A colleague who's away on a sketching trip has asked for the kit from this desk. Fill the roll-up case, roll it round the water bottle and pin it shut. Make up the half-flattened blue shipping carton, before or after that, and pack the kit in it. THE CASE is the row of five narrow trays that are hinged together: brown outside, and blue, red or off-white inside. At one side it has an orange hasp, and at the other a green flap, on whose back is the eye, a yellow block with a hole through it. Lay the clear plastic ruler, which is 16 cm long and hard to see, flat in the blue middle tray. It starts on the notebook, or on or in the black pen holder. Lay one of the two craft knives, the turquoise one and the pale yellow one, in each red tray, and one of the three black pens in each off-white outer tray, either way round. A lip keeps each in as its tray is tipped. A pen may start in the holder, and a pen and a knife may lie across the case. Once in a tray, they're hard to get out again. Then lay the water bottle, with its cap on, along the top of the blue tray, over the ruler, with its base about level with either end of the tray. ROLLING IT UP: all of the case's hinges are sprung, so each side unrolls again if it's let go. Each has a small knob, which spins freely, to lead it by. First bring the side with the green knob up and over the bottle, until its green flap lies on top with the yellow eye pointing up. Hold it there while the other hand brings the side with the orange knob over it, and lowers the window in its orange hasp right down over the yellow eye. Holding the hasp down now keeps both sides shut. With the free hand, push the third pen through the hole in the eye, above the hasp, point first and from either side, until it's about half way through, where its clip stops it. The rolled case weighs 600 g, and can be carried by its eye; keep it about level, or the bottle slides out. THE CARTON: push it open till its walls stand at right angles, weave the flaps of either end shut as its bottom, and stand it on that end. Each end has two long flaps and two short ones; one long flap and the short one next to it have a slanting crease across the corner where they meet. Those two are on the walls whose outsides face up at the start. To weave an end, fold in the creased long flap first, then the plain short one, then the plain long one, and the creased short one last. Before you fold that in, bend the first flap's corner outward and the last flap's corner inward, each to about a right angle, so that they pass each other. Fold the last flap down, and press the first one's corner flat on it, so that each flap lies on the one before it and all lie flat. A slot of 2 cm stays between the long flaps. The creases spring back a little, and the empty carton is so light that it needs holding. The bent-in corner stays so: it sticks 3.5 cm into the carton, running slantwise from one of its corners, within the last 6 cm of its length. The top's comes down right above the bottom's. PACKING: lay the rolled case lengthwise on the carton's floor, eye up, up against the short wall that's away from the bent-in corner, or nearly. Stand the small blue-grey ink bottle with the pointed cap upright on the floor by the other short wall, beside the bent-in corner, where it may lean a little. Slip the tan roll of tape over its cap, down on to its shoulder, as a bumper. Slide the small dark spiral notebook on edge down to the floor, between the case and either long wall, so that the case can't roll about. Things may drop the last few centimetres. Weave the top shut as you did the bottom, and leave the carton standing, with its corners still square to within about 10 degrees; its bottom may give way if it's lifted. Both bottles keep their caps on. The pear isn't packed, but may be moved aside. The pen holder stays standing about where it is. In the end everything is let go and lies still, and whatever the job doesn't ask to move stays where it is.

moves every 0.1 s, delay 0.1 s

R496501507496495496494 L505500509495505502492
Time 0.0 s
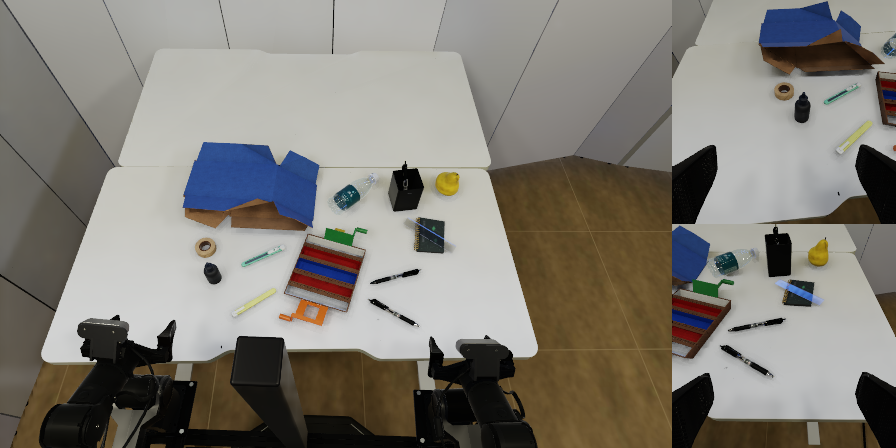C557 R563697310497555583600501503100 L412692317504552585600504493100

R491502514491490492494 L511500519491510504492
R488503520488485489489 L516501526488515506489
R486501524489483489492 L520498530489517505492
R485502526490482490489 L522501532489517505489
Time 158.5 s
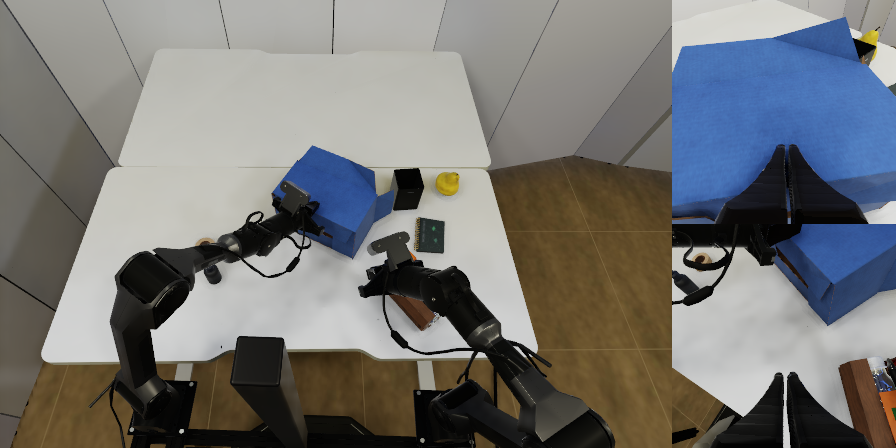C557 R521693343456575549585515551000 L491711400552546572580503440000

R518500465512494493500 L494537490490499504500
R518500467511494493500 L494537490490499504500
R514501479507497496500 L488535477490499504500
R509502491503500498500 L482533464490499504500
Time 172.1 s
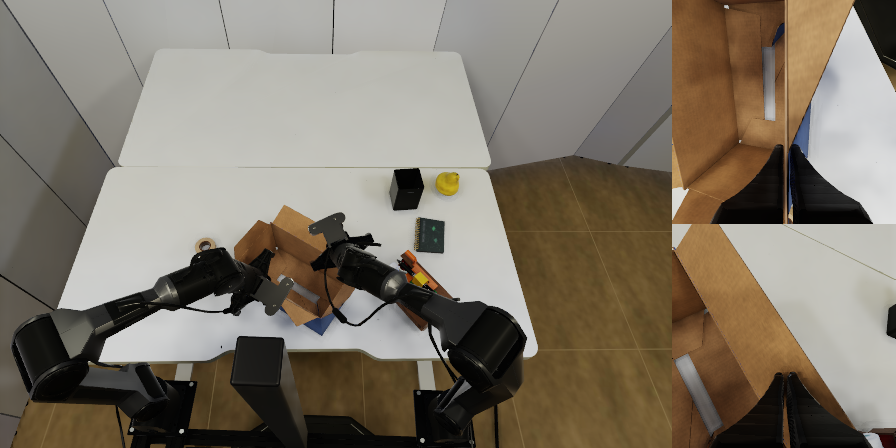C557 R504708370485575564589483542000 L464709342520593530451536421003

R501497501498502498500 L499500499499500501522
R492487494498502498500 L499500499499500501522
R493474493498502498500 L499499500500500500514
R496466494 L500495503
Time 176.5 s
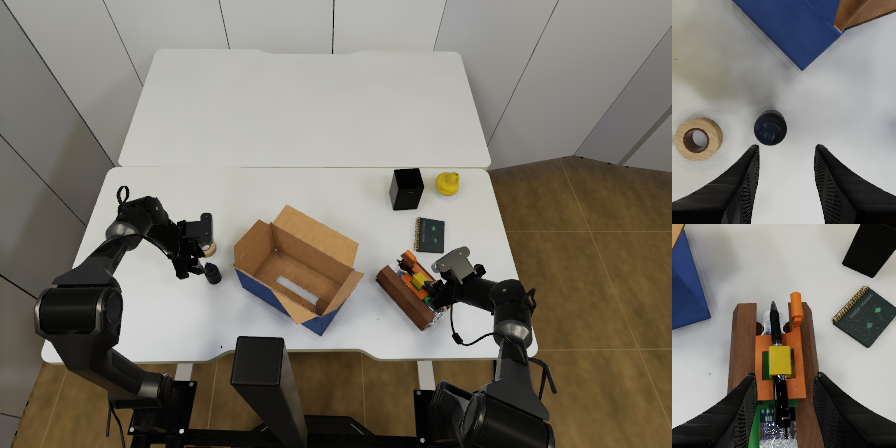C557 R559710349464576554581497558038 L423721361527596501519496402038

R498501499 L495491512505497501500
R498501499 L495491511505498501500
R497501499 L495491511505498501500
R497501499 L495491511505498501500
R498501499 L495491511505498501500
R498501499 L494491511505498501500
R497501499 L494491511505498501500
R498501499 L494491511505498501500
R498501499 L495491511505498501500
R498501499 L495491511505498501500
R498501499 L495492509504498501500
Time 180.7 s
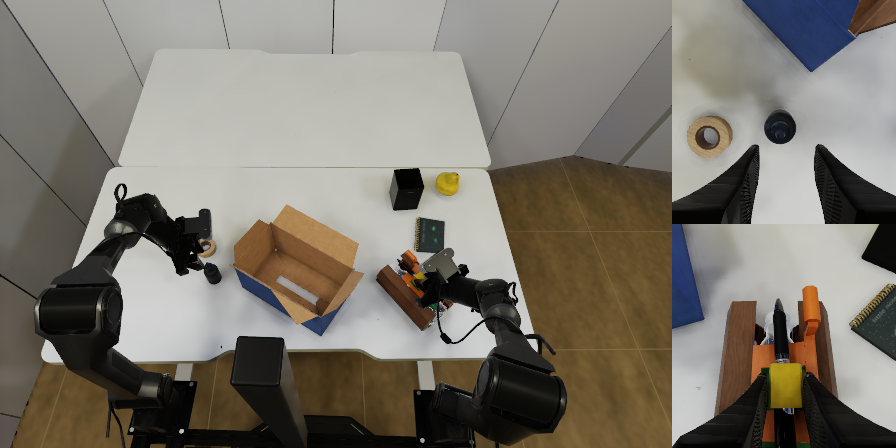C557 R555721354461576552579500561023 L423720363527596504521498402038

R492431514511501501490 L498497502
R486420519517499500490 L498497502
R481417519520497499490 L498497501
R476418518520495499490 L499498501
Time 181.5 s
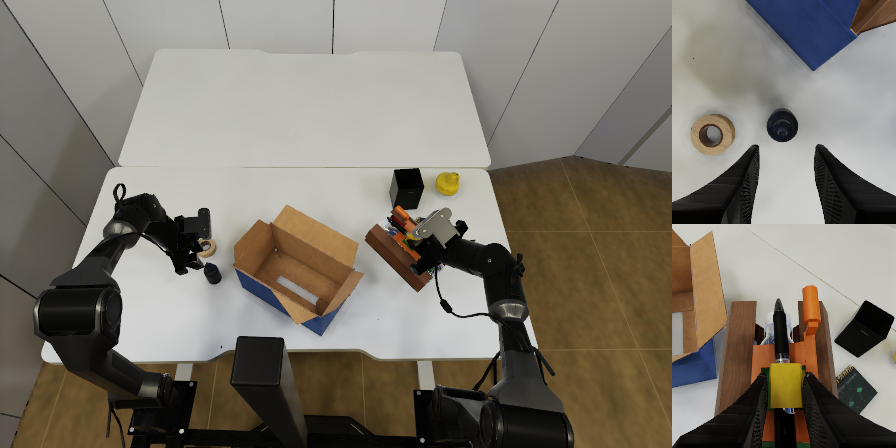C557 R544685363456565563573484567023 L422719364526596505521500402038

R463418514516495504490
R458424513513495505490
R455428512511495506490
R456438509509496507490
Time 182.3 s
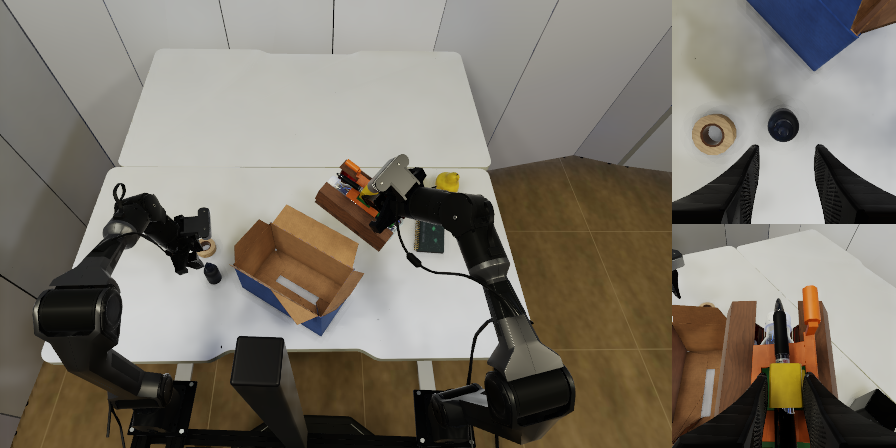C557 R516658370443559558561483577023 L422719364526596506521500402038

R467463500506499507490
R461462500505499507490
R457467497503499507490
R458471495502499507490
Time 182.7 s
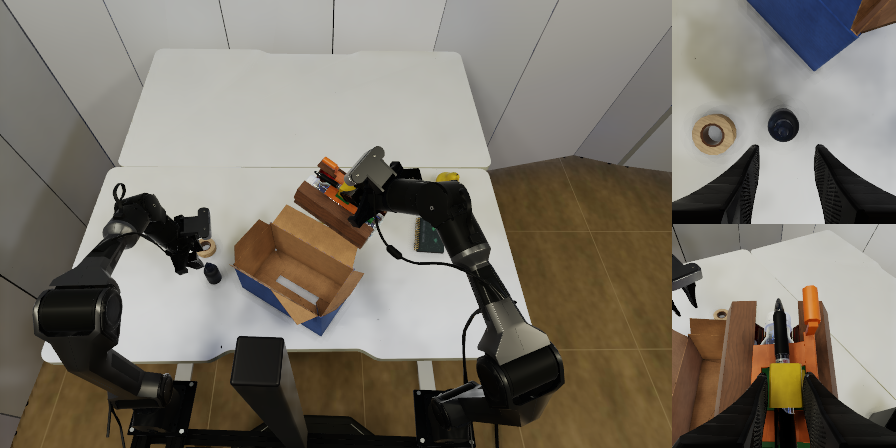C557 R505657371441561553558486581023 L422719364526596506521500402038

R458475494501499507490
R460480492501499506490
R461483491501499505490
R464483491501500505490
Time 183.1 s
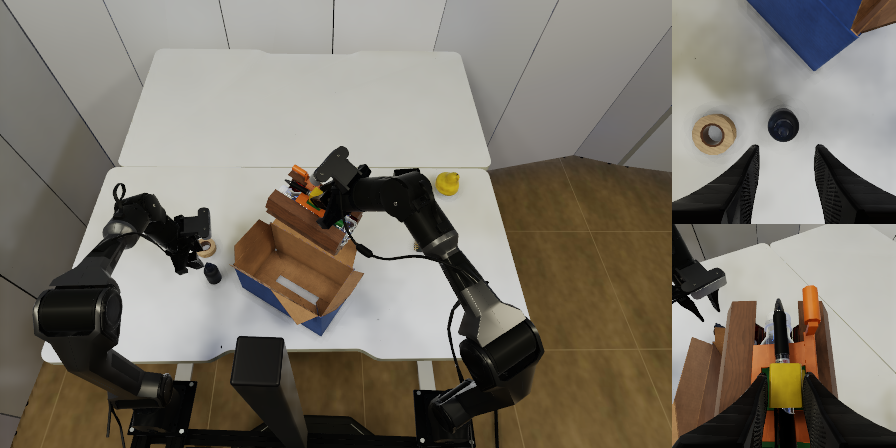C557 R491660368440567544554493584023 L422719364526596506521500402038

R475478494503501506490
R480477496504502507490
R483476496505502507490
R484476497506502507490
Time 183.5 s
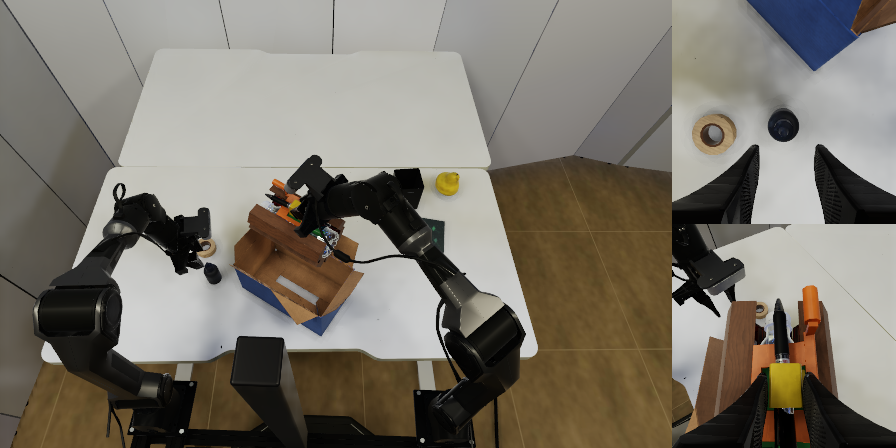C557 R483666365442572538553498585023 L422719364526596506521500402038

R485475497506501507490
R486473498506501507490
R488471499506501507490
R490470499507502508490
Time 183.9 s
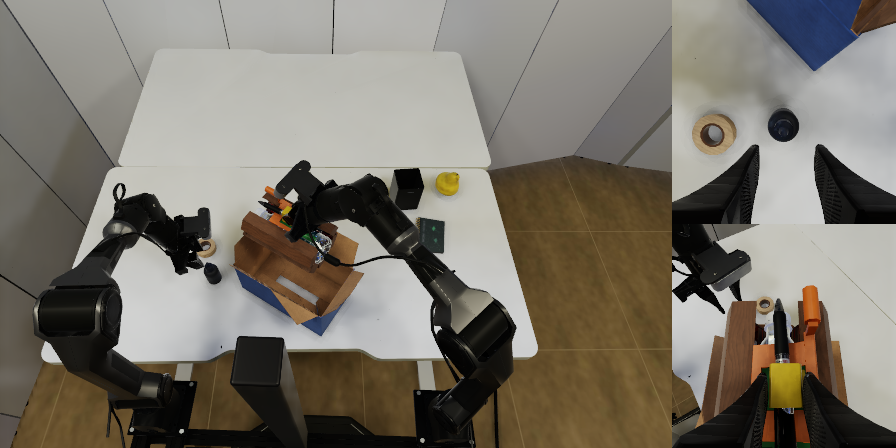C557 R479669364443575535552500585023 L422719364526596506521500402038

R491470499507502508490
R490470499507502508490
R490471500507501508490
R492469501507501508490
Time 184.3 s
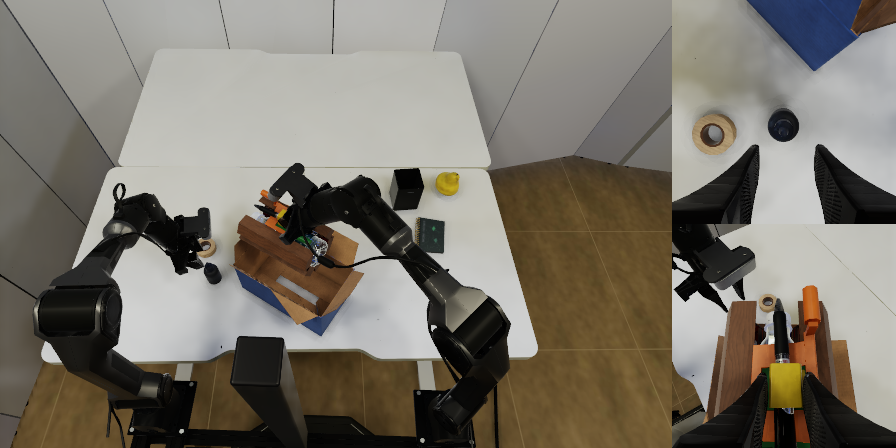C557 R476671363444576534552501585023 L422719364526596506521500402038

R495467502508501509490
R496465502508502509490
R496465502508502509490
R496465501508502509490
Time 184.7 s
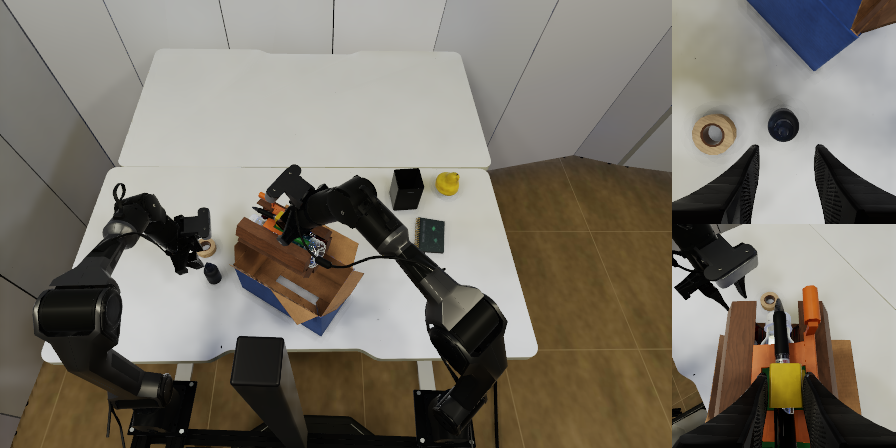C557 R476672363445577533552501585023 L422719364526596506521500402038

R497465502509502509490
R497465502509501509490
R497465502509501509490
R496479504509502509490
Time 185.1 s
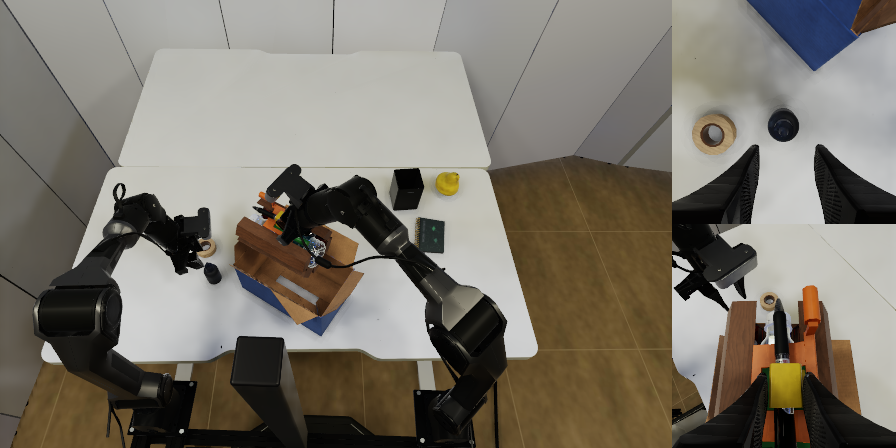C557 R476672363445577533552501585023 L422719364526596506521500402038

R494493506508502509490
R494503506509502509490
R495504505510501510490
R494501505510501511490
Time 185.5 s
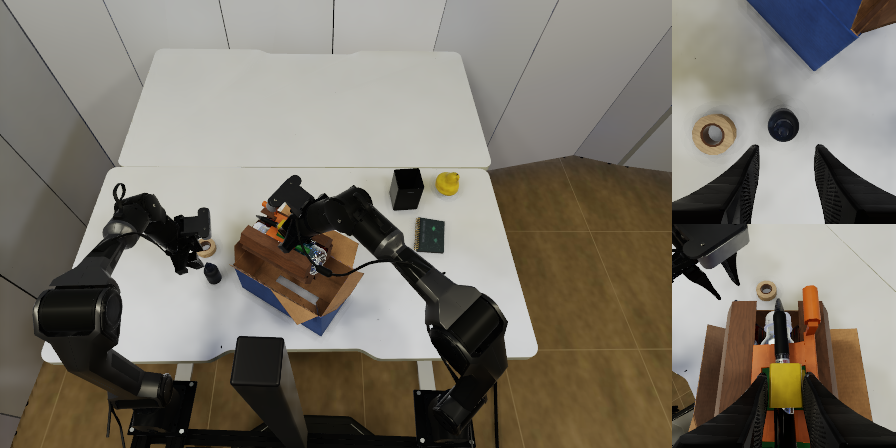C557 R476683363447579532553501585023 L422719364526596506521500402038

R493498505511502512490
R491495507511502512490
R490494510511502511490
R488494513511502511490
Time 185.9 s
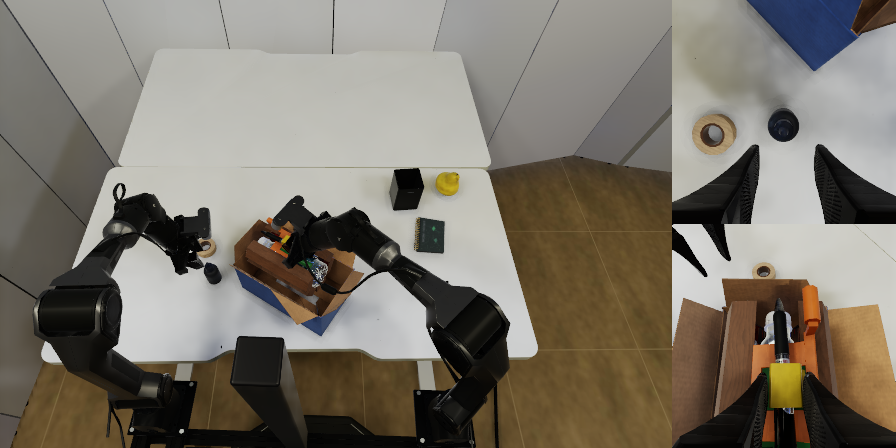C557 R477697363447579532554502584023 L422719364526596506521500402038

R486496515511502510490
R486500516510502509490
R486501517509502509490
R486496517509502509490 L502511502
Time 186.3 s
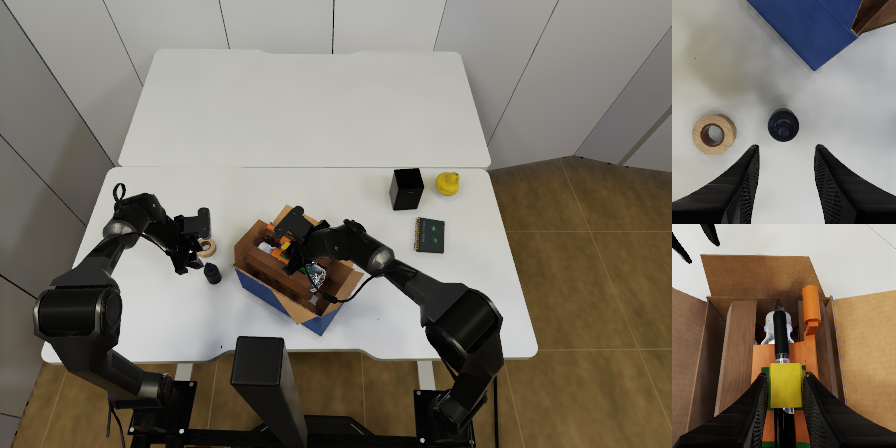C557 R476707364446578533554501584023 L422719364526596506521500402038

R486490519510502509490 L503521504
R487486520510502508490 L505531503
R487485522510502508490 L506537501
R489485521510503508490 L508532499
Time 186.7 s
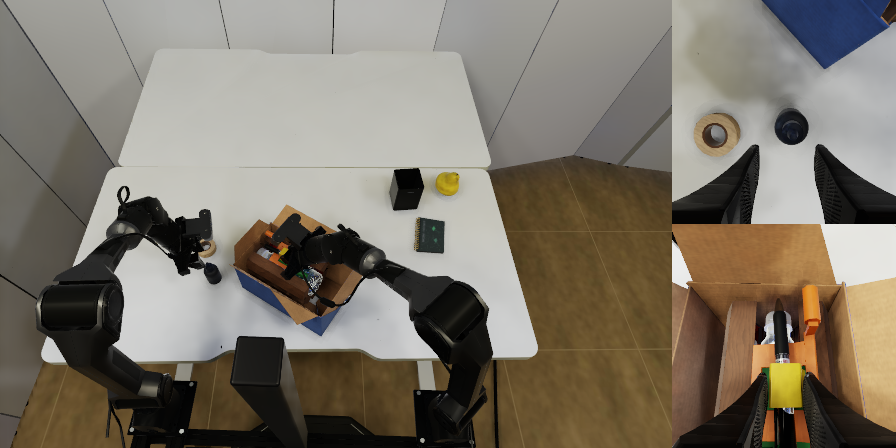C557 R474716366446578532553501585023 L422724366525596508523502403038

R490484520509503508490 L508526499
R492482518509503508490 L507519498
R493482517509503508490 L506514497
R496488511507503505490 L505510496
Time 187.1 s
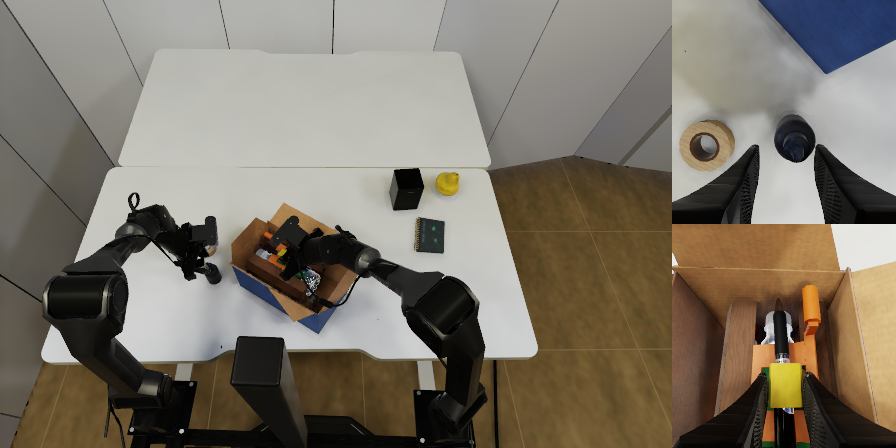C557 R472720368445577533552501585023 L423731367525596508523502403038

R499495506504502502490 L505507496
R501501502502501500490 L505506495
R502507499500500499490 L504506495
R502506499500500499517 L504506495498501498462
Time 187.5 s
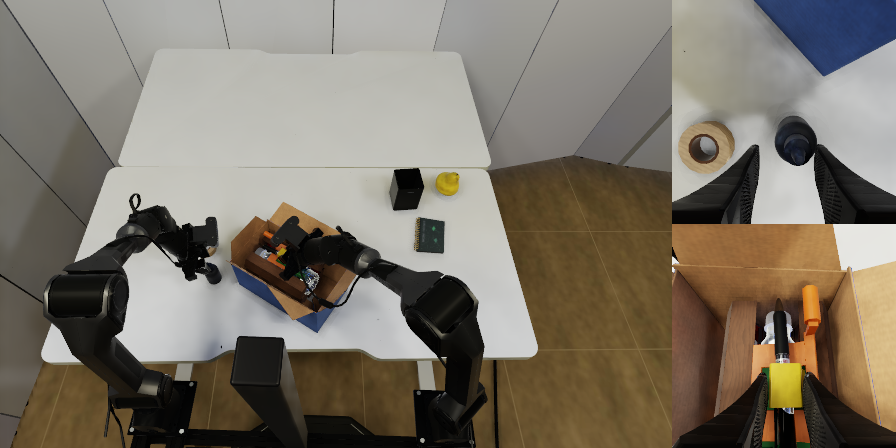C557 R472720369444576534552501585023 L423731367525596508523502403038

R502504500501500499517 L504506495498501499462
R502504500501500499513 L504506495498501499477
R502502500 L504506496498501499482
R502502500 L503506496498501499482
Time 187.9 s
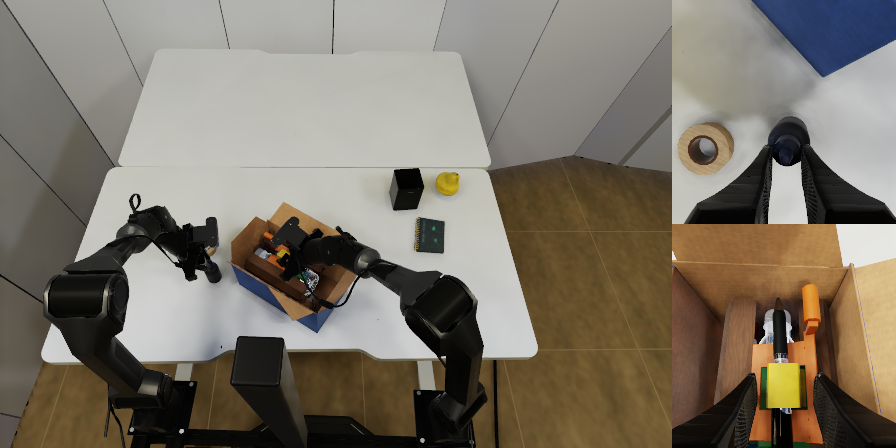C557 R472721369444576533552501585038 L423731367526596508523502403019

R502502500 L503506496498501499482
R502502500 L504506496
R502502500 L503506496
R508479496 L505484496499501499490
R513455492 L507462496501501499490
R511435493 L514445500508503499490
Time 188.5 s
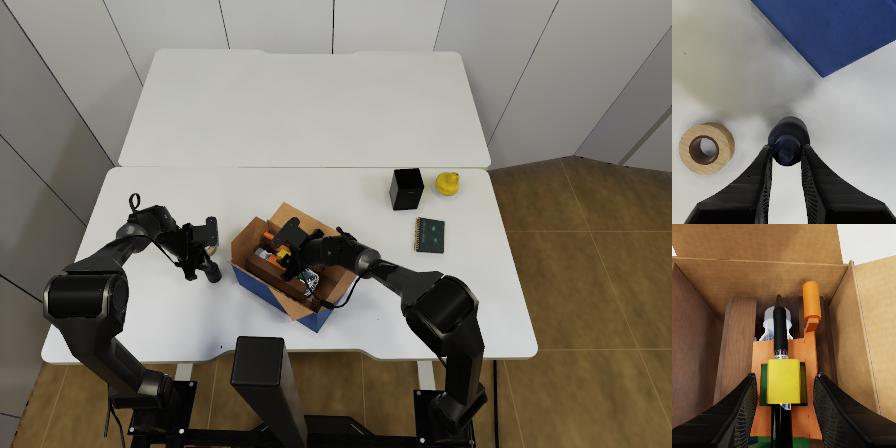C557 R473720368445577533552500585038 L424729367526596509523503403019

R507423496 L520438502514504499490
R508429507503505504505 L524439503516505499490
R513440515505508506505 L526440503517505498490
R517459523506511507507 L525447502515505498490
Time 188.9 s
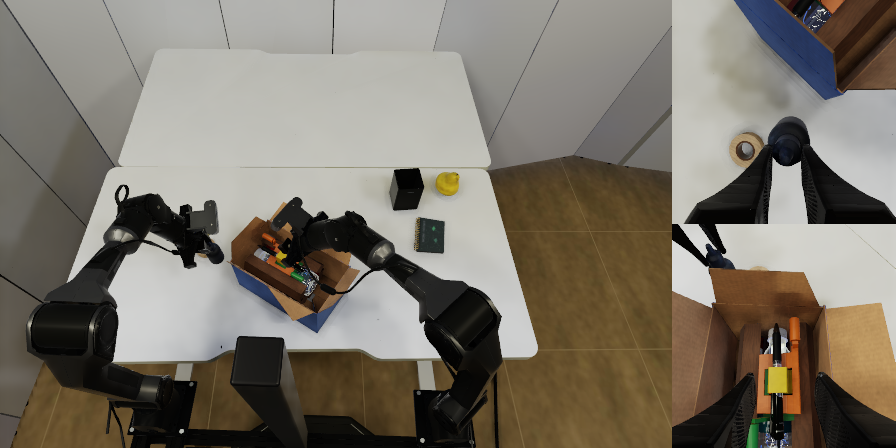C557 R476699368445576535553500585041 L429709369528593523519519404019

R519471526507512508505 L523453501513504498490
R519476527509513509500 L522459501511504498490
R521478528510513510506 L522461501510504497490
R523481528510513510506 L523461500510504497490
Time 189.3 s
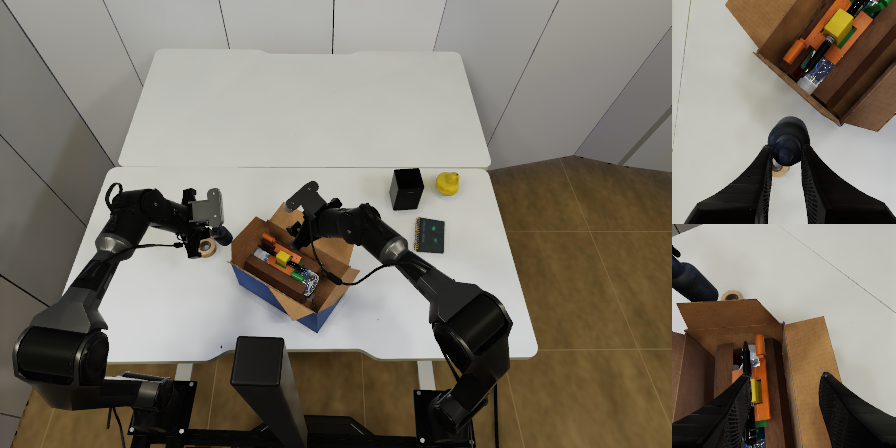C557 R482692376445569547564499577047 L436693370532588536515533407019

R524482528510513509500 L523461500509504496490
R526483527509514509506 L525461499509505496490
R528485525509515509506 L526462498508505496490
R530486525509514509500 L528463498508505496490
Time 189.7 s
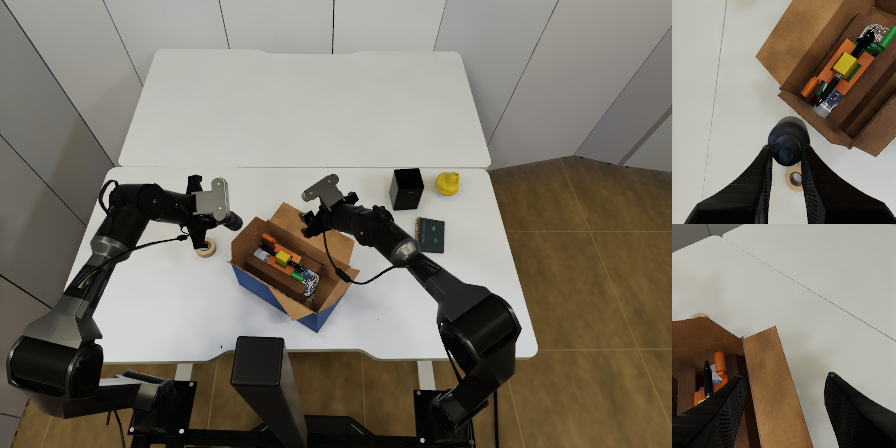C557 R490691384448561560575498567055 L444680370537582544513543410019

R532489524510514509507 L529465496507505495490
R535491523510514508507 L531466495506506495490
R536492521510515508500 L532467494505506494490
R538495518509515508507 L535471492504507494490
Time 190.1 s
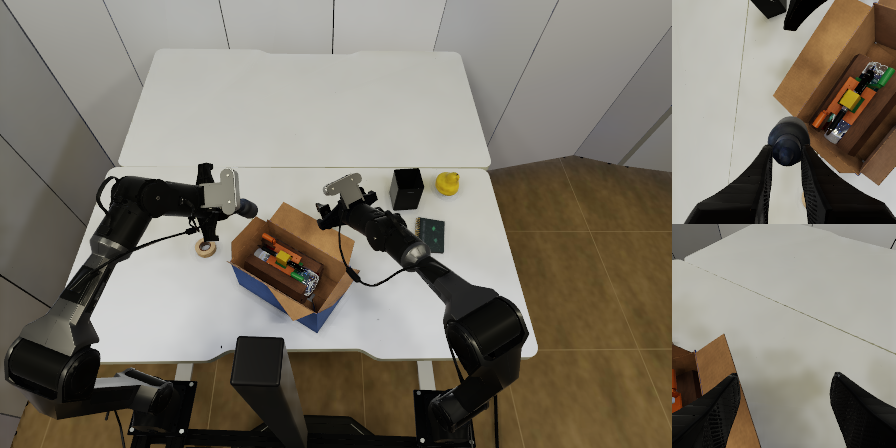C557 R501692391455553572584498554062 L453668369544576549510550414019

R539497516509514507507 L537477491502507495490
R540499515509514506500 L538481490500507495490
R527495511507510504500 L527489493499505497490
R528497508507511504506 L527496491497505498490
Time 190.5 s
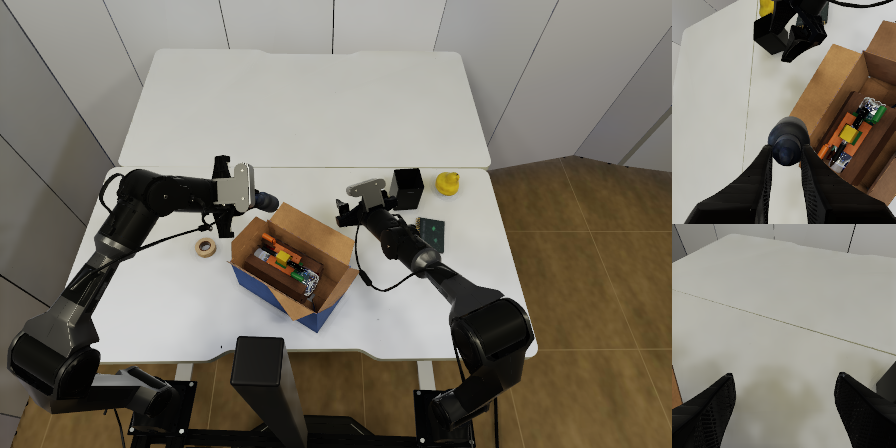C557 R514696396464546581592500540069 L464659366552571548506552415019

R532501507507511504506 L531501488496506498490
R539506507507513504500 L537502485494507498490
R530502506506510504500 L530502488495506498490
R529504504505509503506 L528507487494505500490
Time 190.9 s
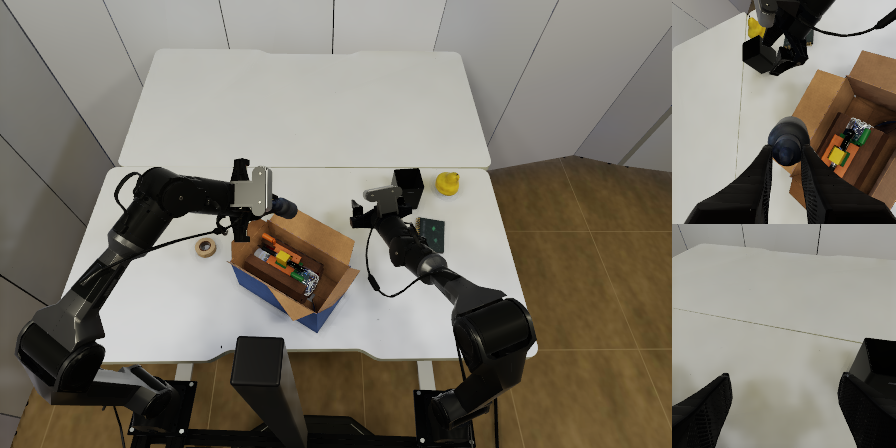C557 R525700397474542587596501528074 L473659362557571541502549413019

R531509503505509502506 L529513484493506501490
R535515502504510502500 L532517481491506501490
R527511502504508502500 L525515485493505501490
R526513499503508501506 L523518485492505502490
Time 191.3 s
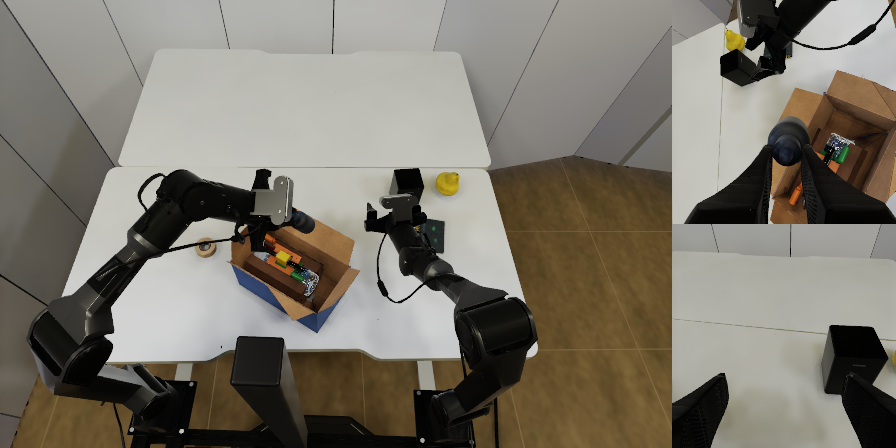C557 R535705397483539590598502518079 L482662356558575532496543410019

R528516498503508501506 L523522483492505504490
R532521496502509501500 L525527480490505505490
R526516498502508501500 L520523484492504504490
R524517496502507501506 L517526484492503505490
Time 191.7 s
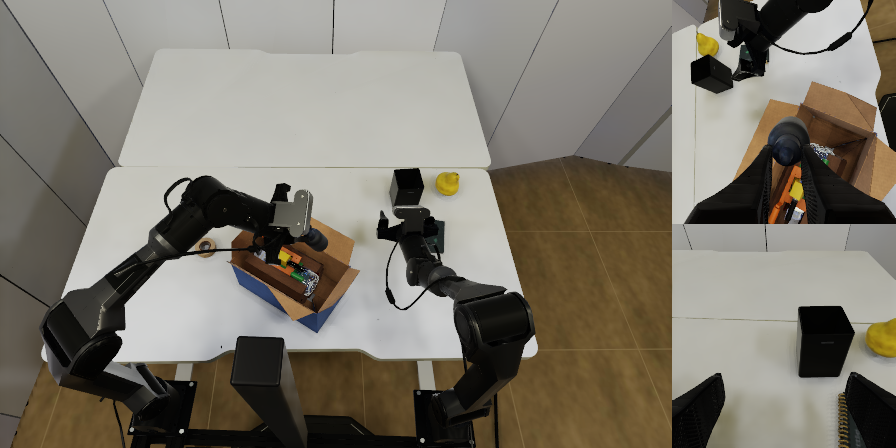C557 R545712395492539592600502508084 L489668351557579523490535407019

R525519495502507500506 L517530483491504506490
R529524493501509501500 L518535480489504507490
R522518494501507500500 L514530483491503506490
R521518493501506500506 L509520489494502504490
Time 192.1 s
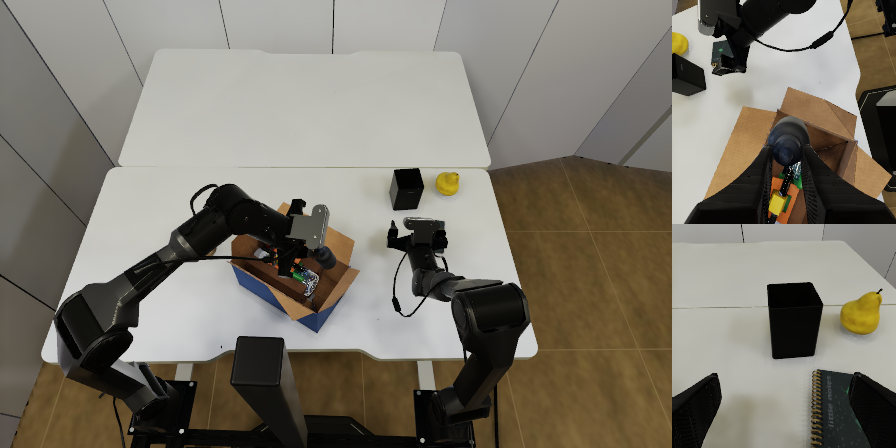C557 R553720392500540592600501500089 L494676346553584515484527405019

R523521492500507500506 L505511493497501502490
R526525490500508501500 L502506496
R521520492500506501500 L502506496
R518516493500505501505 L502505497
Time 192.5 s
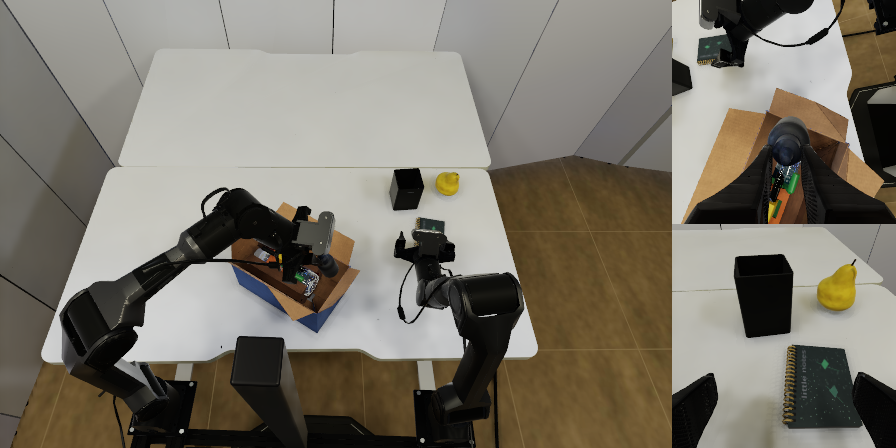C557 R561729388508542591600500492094 L495679344551585512483524404019

R514513494500504500505 L502505497
R511513495500503500500 L502505497
R509511495 L502505497
R508508496501502501500 L502505497
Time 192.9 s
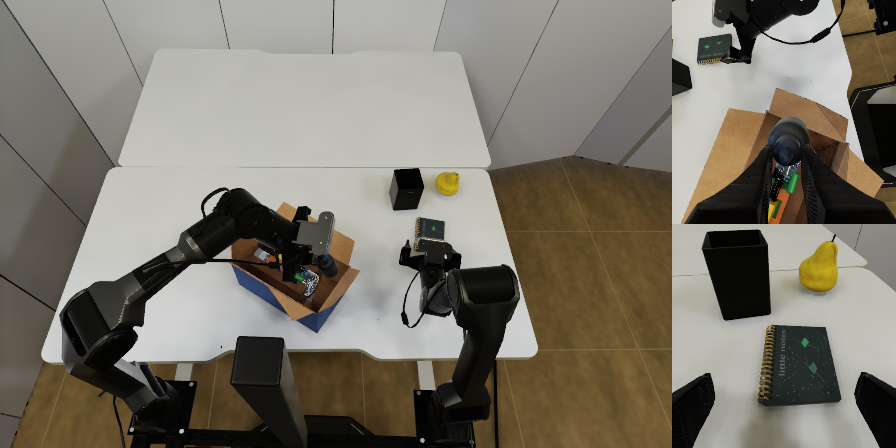C557 R566735385512544589599499487098 L495679344551585512483524404019

R506505498501502501500 L501505497
R505504499 L501505498
R504504499501502500500 L501504498
R505504498 L502504498
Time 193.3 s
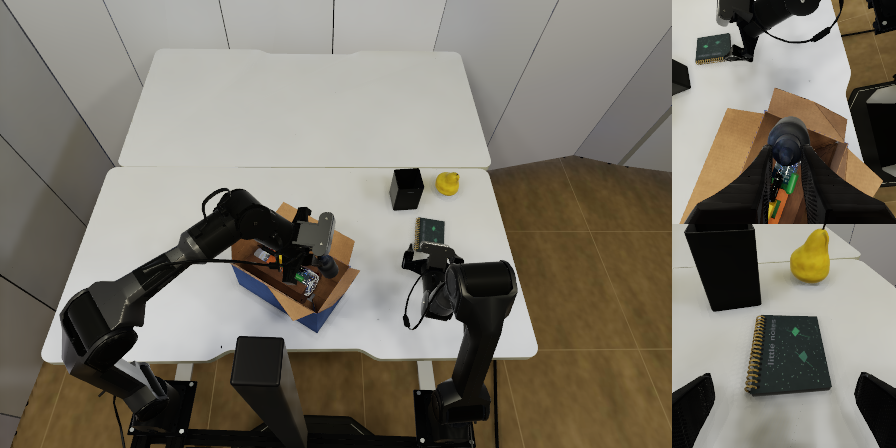C557 R568738384514545588599499485098 L495679344551585512483524404019

R504504498 L502504498
R504502499 L501503498
R503500500 L501504498
R500498501 L501504498
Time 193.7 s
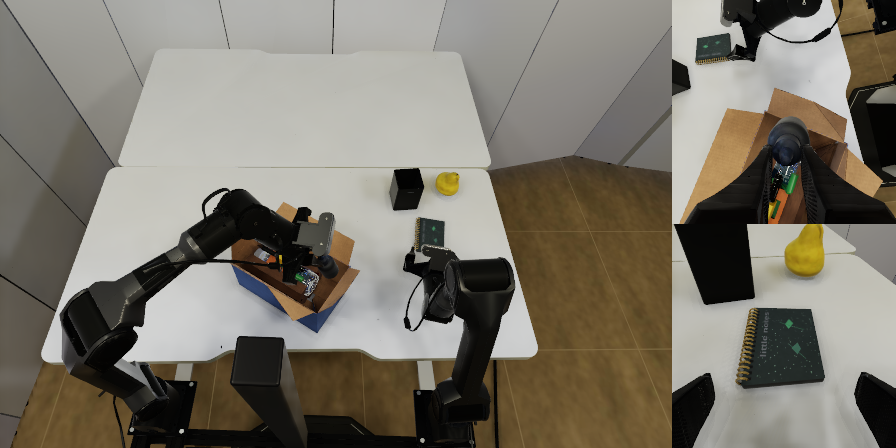C557 R570740383516545588599498483098 L495679344551585512483524404019

R499497501 L501504498
R499497501 L502503498
R499498501 L502503498
R499497501 L501502499
R499497501 L501503499
R499498501 L501503499
R499497501 L501502499
R499497501 L501502500
R499497501 L501502500
R499497501 L501502499
R499497501 L501502499
R499497501 L501502500
R499498501 L501502500
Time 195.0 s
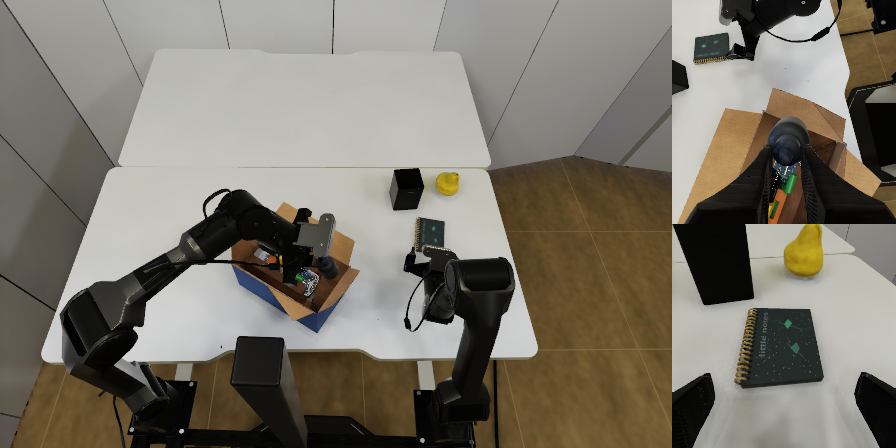C557 R570740383515544588599499483098 L495679344551585511483523404019

L501502499
L501502499
L501502500
L501502500
L501502499
L501502499
L501502500
L501502500
L501502499
L501502499
R500505509 L500515505496501505504
R501511519 L498529510492501510500
